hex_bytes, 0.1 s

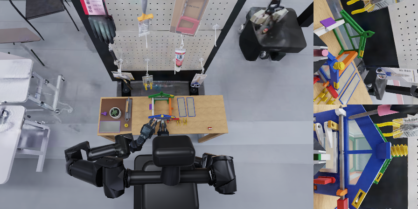R 44 1253 267, 0 24 97, 100 2 0, 10. L -17 1117 256, 45 41 79, 85 5 -52, 11. Camera 1354, 0 95 32, 100 0 0

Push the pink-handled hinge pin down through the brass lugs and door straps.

800800800800800800FFF7FC8018167FD7E77E7FFF
